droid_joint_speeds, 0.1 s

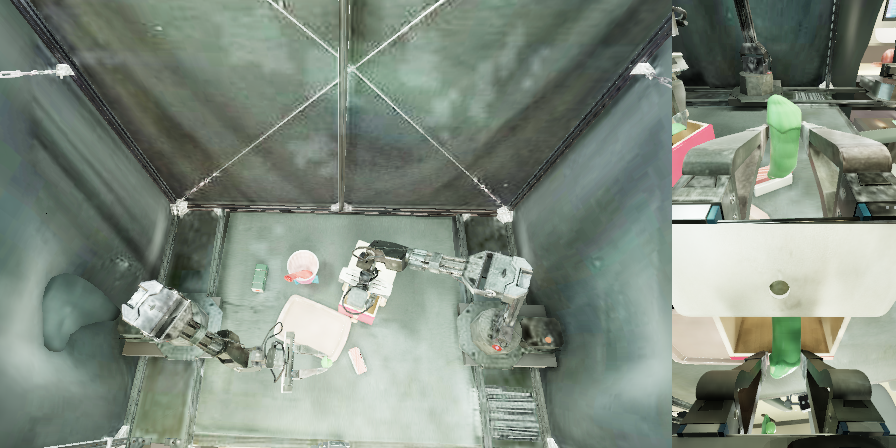R joints -23 16 9 29 69 -104, 64 -61 114, -44 14 -89, -33 -94 1, 29. L joints -29 10 55 -31 -68 13, -110 38 174, 0 -100 -2, -100 0 0, 26. Camera -221 -1 1237, 44 1 -90, 3 -100 0

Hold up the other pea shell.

[0.10, 0.01, 0.03, -0.43, -0.21, 0.28, 0.76, 0.00, 0.00, 0.00, 0.00, 0.00, 0.00, 0.75]
